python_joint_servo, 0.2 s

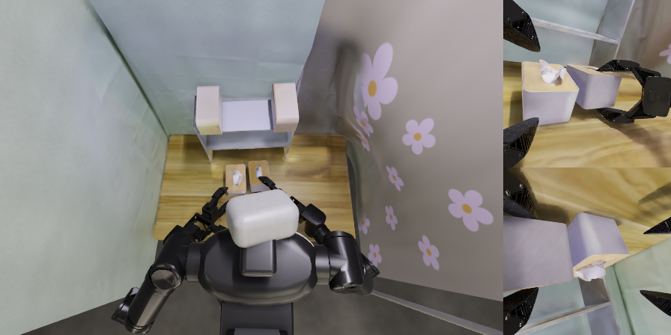R joints 13 -30 30 -100 62 -15 1, 361 -9 60, 64 71 -30, 40 2 92, 88. L joints 46 30 -3 -123 -60 -13 -6, 293 129 104, 75 -54 -39, -48 -3 -88, 92. Camera 30 12 1263, 32 1 -95, 2 -100 -1
right.servo_j([0.222, -0.527, 0.515, -1.748, 1.079, -0.266, 0.018])
right.gripper.move(0.088)
left.servo_j([0.808, 0.518, -0.048, -2.152, -1.052, -0.221, -0.103])
left.gripper.move(0.092)

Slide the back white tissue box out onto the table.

right.servo_j([0.229, -0.528, 0.498, -1.792, 1.001, -0.248, 0.142])
right.gripper.move(0.092)
